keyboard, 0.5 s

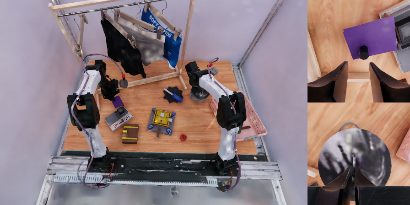R 292 857 614, 55 71 45, 63 0 -77, 4. L -261 856 557, 33 94 10, 25 2 -97, 33. Camera 956, -1 86 51, 100 1 0

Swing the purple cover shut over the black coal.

R> f10 x4 L> d2 f8 s5 x1
